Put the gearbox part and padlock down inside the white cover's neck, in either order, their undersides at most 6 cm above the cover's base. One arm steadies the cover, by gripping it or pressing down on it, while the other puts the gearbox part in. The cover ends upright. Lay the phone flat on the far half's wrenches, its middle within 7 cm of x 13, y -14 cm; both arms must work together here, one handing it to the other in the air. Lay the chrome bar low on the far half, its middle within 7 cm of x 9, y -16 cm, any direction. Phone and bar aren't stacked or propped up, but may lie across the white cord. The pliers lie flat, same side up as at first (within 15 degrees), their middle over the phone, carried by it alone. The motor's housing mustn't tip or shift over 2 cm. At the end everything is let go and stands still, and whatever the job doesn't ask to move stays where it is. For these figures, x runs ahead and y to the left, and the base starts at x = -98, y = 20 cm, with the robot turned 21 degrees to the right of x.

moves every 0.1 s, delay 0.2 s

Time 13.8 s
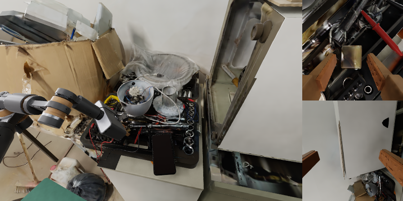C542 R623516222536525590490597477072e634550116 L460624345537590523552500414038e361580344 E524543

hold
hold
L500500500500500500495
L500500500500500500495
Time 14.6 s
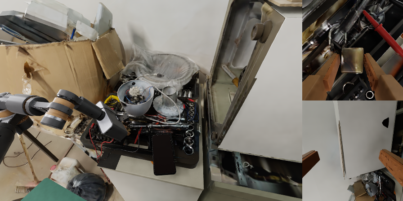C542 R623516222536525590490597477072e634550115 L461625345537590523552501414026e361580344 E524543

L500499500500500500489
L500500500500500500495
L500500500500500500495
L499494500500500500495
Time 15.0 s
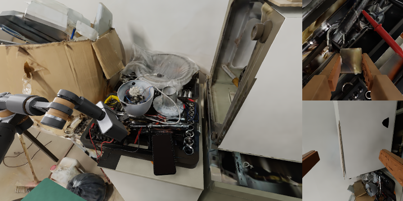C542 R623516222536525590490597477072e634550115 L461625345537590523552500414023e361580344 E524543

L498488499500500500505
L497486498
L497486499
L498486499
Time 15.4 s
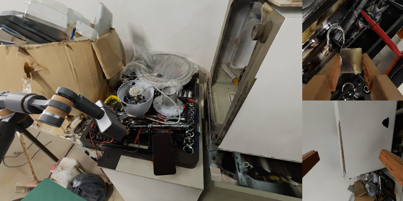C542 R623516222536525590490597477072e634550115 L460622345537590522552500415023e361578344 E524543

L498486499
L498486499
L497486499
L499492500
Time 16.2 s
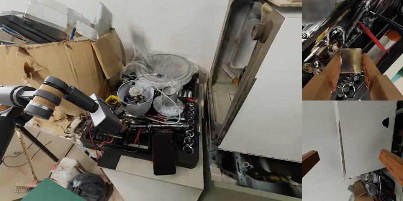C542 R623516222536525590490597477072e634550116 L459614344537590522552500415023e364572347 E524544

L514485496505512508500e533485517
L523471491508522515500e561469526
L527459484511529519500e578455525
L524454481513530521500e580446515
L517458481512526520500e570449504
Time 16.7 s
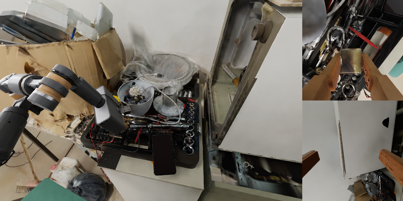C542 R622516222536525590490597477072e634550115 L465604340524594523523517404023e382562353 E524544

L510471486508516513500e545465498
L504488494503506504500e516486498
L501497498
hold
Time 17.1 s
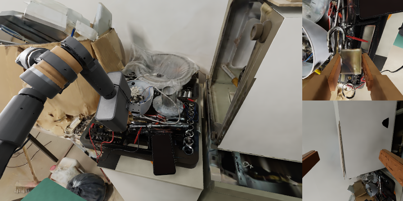C542 R622516222536525590490597477072e634550115 L471592334511595529492530405023e403548356 E524544

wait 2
L502500501e502499500
L506500503499497500500e504499499
L511499505497494501500e508497499
L516499508495492501500e511497499
L520500511494489501500e513497498
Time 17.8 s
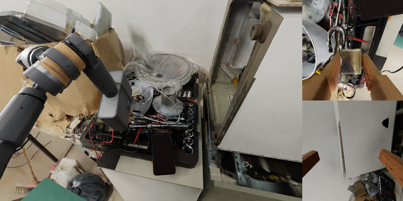C542 R622516222536525590490597477072e634550115 L472592335509596527496527404023e405547356 E524544

L523500515493487501500e515495498
L526500518492485501500e517495497
L528500521492483501500e519495496
L529501523493482500500e521494495
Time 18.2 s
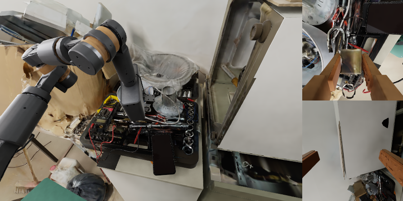C542 R622516222536525590490597477072e634550115 L482592342504598518516517403023e412545355 E524544

L528502526494481500500e521494494
L526502529495481500500e522494494
L525502530495480499500e522495493
L523501531496480499500e522495492
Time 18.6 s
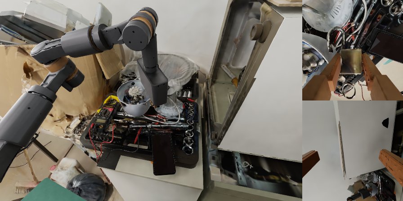C542 R622516222536525590490597477072e634550115 L494593354500600508543508410023e421543353 E524543

L520500531497481499500e522495492
L517500530498482499500e520495492
L514499529499484498500e518496492
L511498526500485498500e515497493
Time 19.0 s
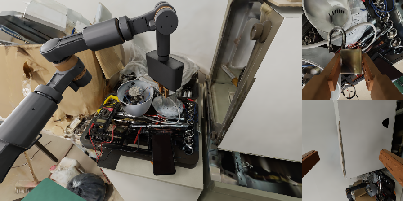C542 R622516222536525590490597477072e634550115 L503594368500600503568502427023e430541350 E524543

L508498523500487498500e513497493
L506497518500490498500e511497494
L503497514501492499500e508498496
L502498508501496500500e505499497
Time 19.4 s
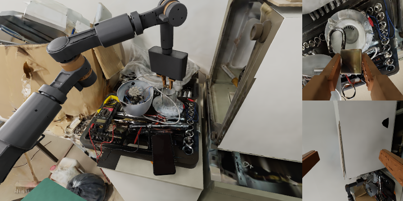C542 R622516222536525590490597477072e634550115 L506593378503600503581499441023e436540347 E524543

L501499502e502499499
hold
hold
hold
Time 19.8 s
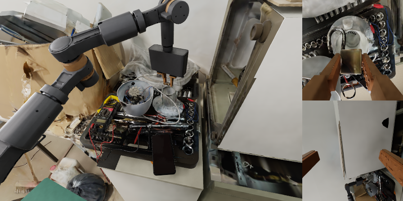C542 R622516222536525590490597477072e634550115 L507593380503600504583500445023e438540346 E524543

hold
L500506501
L500512501
L500509500
L500509500
L500513500
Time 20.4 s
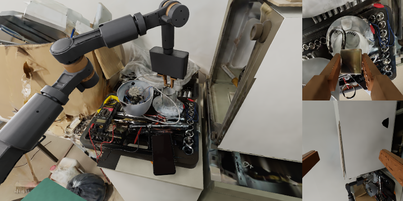C542 R622516222536525590490597477072e634550115 L507596380503600503583499445023e437541347 E524543

L500514500
L500513500
L500513500
L500513501
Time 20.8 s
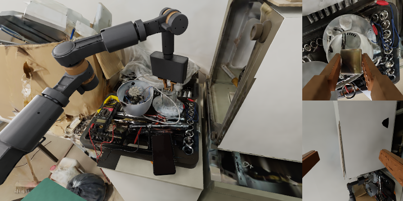C542 R622516222536525590490597477072e634550115 L508601380503600504583500445023e437544347 E524543

L500514501
L501514500
L501513500
L500513500
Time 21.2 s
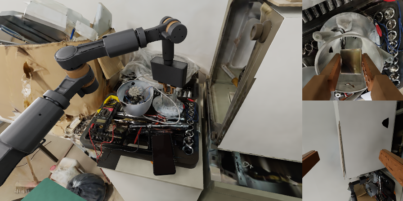C542 R622516222536525590490597477072e634550115 L508607381503600504583500445023e436547348 E524543

L500514500
L500514500
L500507500
hold
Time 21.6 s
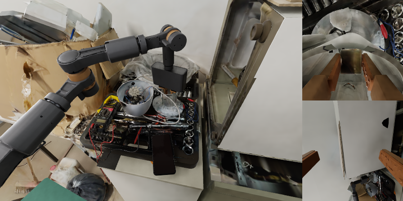C542 R622516222536525590490597477072e634550115 L508613381503600504583500445023e436550349 E524543

L500500500500500500514
L500500500500500499507
hold
hold
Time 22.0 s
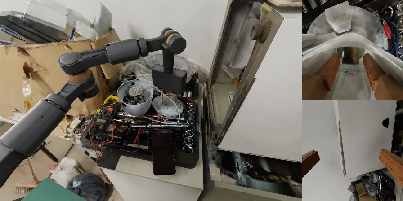C542 R622516222536525590490597477072e634550115 L508614381503600504583499445032e436551349 E524543

hold
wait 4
L500493500
L500487500
L500485500
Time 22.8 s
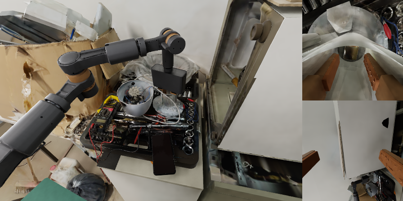C542 R622516222536525590490597477072e634550115 L508613381503600504583499445030e435550349 E524543

L500486500
L500486499
L500486499
L500486500
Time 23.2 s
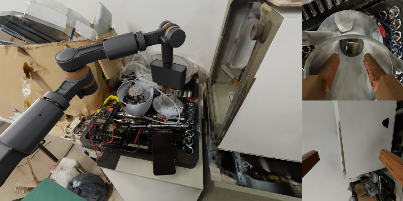C542 R622516222536525590490597477072e634550115 L507607381503600504583499445030e435547349 E524543

L500486500
L500485500
L500485499
L500485499
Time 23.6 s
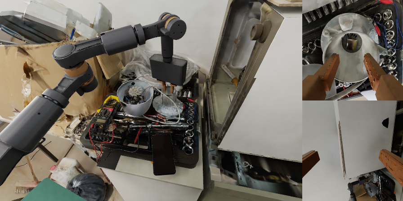C542 R622516222536525590490597477072e634550115 L507601381503600504583499445030e436544348 E524543

L499486500
L500492500
L500497500
hold
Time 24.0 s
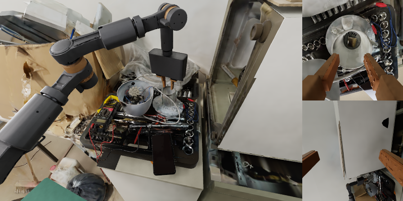C542 R622516222536525590490597477072e634550115 L507596380504600504583499445030e436542347 E524543

hold
L498498500500501500500e499498500
L489490500500505501500e489492503
L477481499501509501500e476485506
L465475498501512500500e461479509
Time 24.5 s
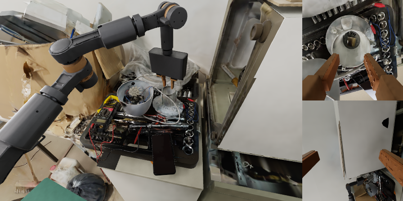C542 R622516222536525590490597477072e634550115 L505594380503600503581499442030e433539348 E524544

L455471496500515501500e451475508
L447470492501517501500e445474505
L442473486501518501500e439475502
L439476481500518502500e439478498
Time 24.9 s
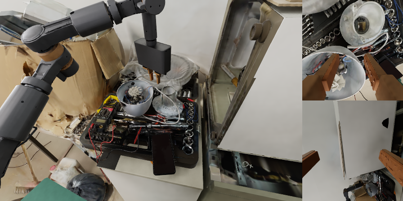C542 R622516222536525590490597477072e634550115 L487583377503600503566501424030e415531350 E524544

L441481478499517502500e442482494
L445487477499516502500e446486491
L453491478500513502500e454491491
L465494482500510501500e466495492
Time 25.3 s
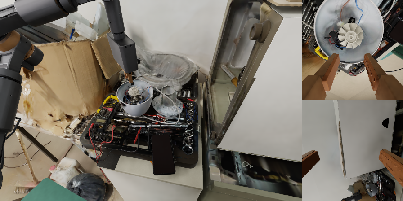C542 R622516222536525590490597477072e634550116 L462575367500600501542501409030e392523349 E524544

L480497490499506500500e479497495
L493499497e492499498
hold
hold
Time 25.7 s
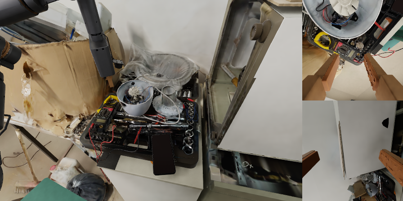C542 R622516223536525590490597477072e634550115 L453574362499600500533501406030e381521346 E524544

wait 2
L498506500500502499500e495504501
L493522500499508497500e483516503
L488540498498515494500e470531504
L484552492498519491500e459542502
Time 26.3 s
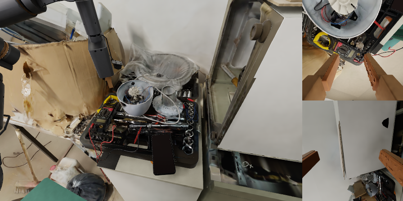C542 R623516222536525590490597477072e634550115 L452578361501600500527500404030e376526346 E524544

L481556485499521490500e453547496
L481554479500522489500e453546489
L482547475500520490500e457540485
L485535477500515492500e466531484
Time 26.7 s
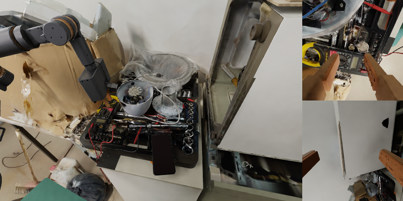C542 R623516222536525590490597477072e634550116 L445601356516599497494498400030e360541345 E524544

L491521484500509495500e479518489
L496508494500503498500e493506496
hold
hold
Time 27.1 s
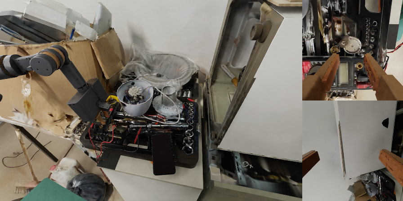C542 R623516223536525590490597477072e634550116 L441611349523597494479499402030e349551340 E524544

hold
hold
L502505499500500500518
L503511499500500500518
L503514498500500501510
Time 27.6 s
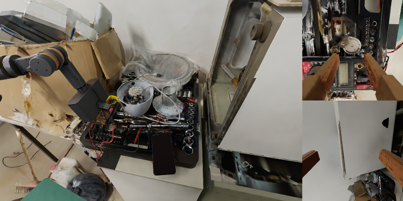C542 R623516222536525590490597477072e634550116 L441611349524597495478500402038e349552340 E524544

L502508499
L502508499
L503512499
L502511498
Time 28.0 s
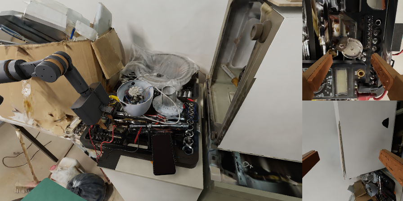C542 R623516222536525590490597477072e634550116 L442616349523597495479500402048e350553341 E524544

L502511498
L503513499
L502510499
L501506499
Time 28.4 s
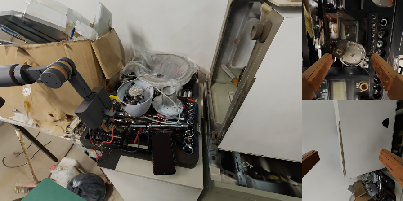C542 R623516222536525590490597477072e634550116 L444621349523597495479500402048e351555341 E524544

L501504500
L501503500
L501504499
L500503499
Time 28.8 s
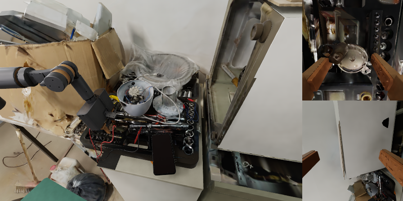C542 R622516223536525590490597477072e634550116 L444623349523597495479500402048e351556341 E524544

L500503500
L500503500500500500495
L500503499499500500495
L500503500499500500493
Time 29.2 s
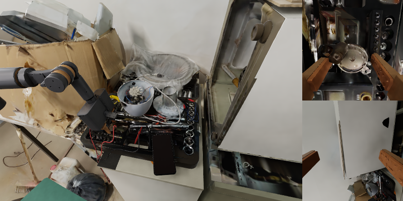C542 R623516222536525590490597477072e634550116 L445623349524597496479501402047e351556342 E524544

L501503497499501500493
L500502498500501500493
L500501499500501501493
L500500499499500501493
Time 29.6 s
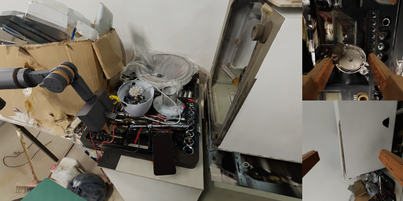C542 R623516222536525590490597477072e634550116 L445623348524597495478501402039e351556341 E524544

L500500499499500501493
L500500500500500500495
L500501500500500500495
L500495500500500500506
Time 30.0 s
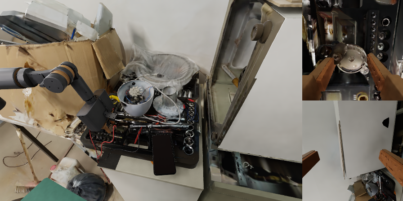C542 R623516222536525590490597477072e634550116 L444623348524597495478500402037e351555342 E524544

L500489500
L501486500
L501486501
L501492501
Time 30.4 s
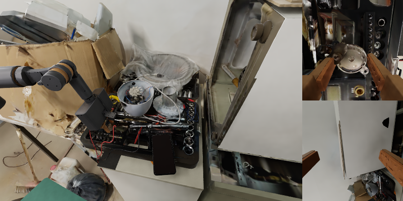C542 R623516222536525590490597477072e634550116 L444619348523597495478500402037e351554341 E524544

L501492501
L501488500
L502486500
L501486501
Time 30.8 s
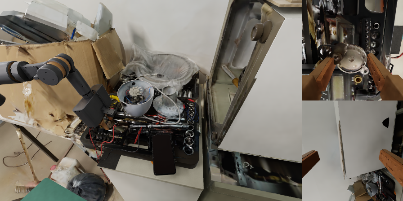C542 R623516222536525590490597477072e634550116 L444615348523597495479500402037e351552341 E524544

L501492501
hold
hold
hold
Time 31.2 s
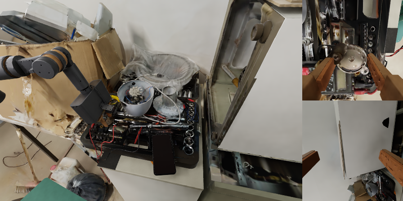C542 R623516222536525590490597477072e634550116 L444611348523597495479500402037e352550342 E524544

hold
L506490501502505499500e504496502
L520462499509516496500e514483506
L533434493516527494500e523469509
L536422485519532494500e528462507
L530430480518530495500e525463504
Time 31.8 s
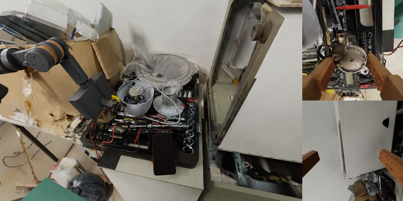C542 R623516223536525590490597477072e634550116 L452596347527596501457513411037e357544343 E524544

L518454483512520497500e516474501
L507482493505507499500e506490500
L502497499
hold
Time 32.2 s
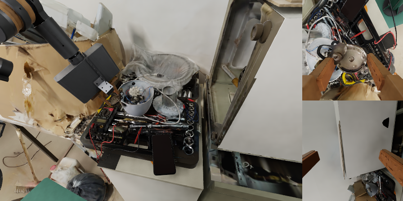C542 R623516223536525590490597477072e634550116 L460575340533594509434531432037e364533345 E524544

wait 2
L504501500498501500500e504500502
L513501498493504502500e515498506
L524502496488506504500e530496510
L534502494485508504500e541495512
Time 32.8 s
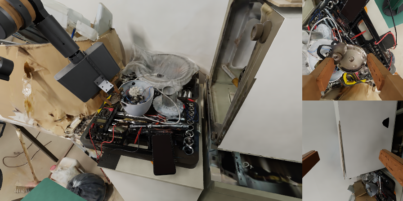C542 R623516223536525590490597477072e634550116 L463575340533594504431527432037e369532346 E524544

L541502492483509504500e548496512
L544503492483509503500e550498510
L541503492485508501500e546500507
L534502492488505500500e537501504
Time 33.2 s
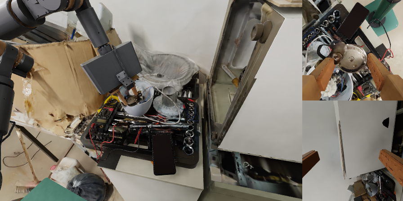C542 R622516222536525590490597477072e634550115 L480575337527594477422507438037e385530350 E524544

L522502495493503500500e523501502
L508502498e509501501
hold
hold
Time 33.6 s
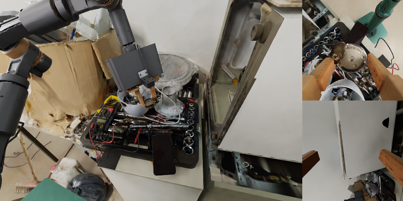C542 R622516222536525590490597477072e634550116 L489576335525590465419500442037e397530352 E524544

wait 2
R501500502e499497500
R503497505499503499500e496489499
R505495509499506498500e492477498
R506493515498507496500e490469499
